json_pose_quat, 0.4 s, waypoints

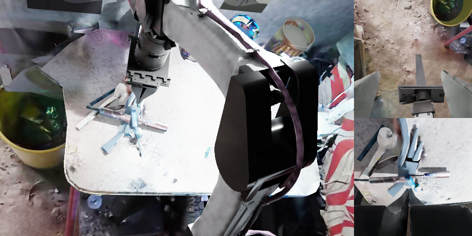R 314 -141 81, 5 -3 -100, -19 -98 2, 0. L 277 272 316, 46 1 -89, 0 -100 -1, 87. Camera -3 7 711, 37 -31 -88, -12 -95 28
{"right": {"position": [0.314, -0.141, 0.081], "rotation": [0.015, 0.995, -0.094, 0.027], "gripper": 0.000}, "left": {"position": [0.277, 0.272, 0.316], "rotation": [0.004, -0.971, 0.003, -0.239], "gripper": 0.087}}

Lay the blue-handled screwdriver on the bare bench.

{"right": {"position": [0.232, -0.153, 0.073], "rotation": [0.004, 0.997, 0.056, 0.050], "gripper": 0.022}}
